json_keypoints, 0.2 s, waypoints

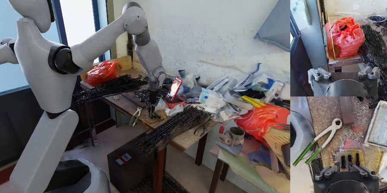R 354 -426 23, 7 14 -99, 89 -46 0, 18. L 300 437 220, 74 -33 -58, -40 -92 1, 90. Camera -518 -931 681, 75 47 -47, 53 -85 0
{"right": {"points": [345.9, -442.3, 142.0, 337.0, -417.1, 23.4, 371.2, -434.7, 23.3]}, "left": {"points": [210.5, 476.9, 289.5, 277.9, 387.1, 220.2, 321.6, 487.8, 219.1]}}

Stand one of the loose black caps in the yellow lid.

{"right": {"points": [375.3, -411.5, 173.3, 365.5, -387.3, 54.5, 400.9, -405.5, 54.6]}}
